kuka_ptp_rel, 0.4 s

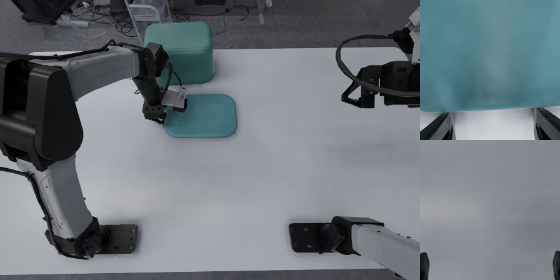R joints -3 75 88 -80 -2 -2, 272 -316 275, 41 2 -91, 0 -100 -2, 98. L joints -18 127 94 -58 2 72, 394 177 14, -1 -3 -100, -100 0 1, 62. Camera 53 7 574, 39 0 -92, -1 -100 0

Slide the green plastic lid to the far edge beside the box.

R: PTP_REL {A1 19.55, A2 3.21, A3 -12.56, A4 7.36, A5 5.48, A6 23.58}
L: PTP_REL {A1 -7.89, A2 8.02, A3 13.87, A4 -5.18, A5 1.71, A6 -3.33}
L: GRIP(61.7)
